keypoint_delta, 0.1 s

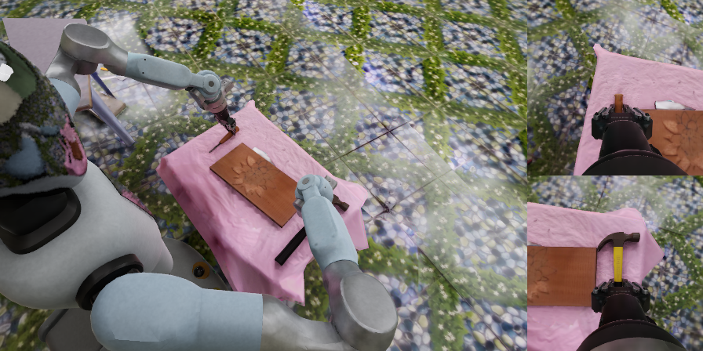R 166 976 415, 11 99 13, 75 0 -66, 24. L -131 974 826, 19 97 13, 76 -6 -65, 24. Camera 989, 0 85 53, 100 0 0

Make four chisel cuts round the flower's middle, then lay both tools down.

R500493500518500484482500515 L498492499483502514519499484
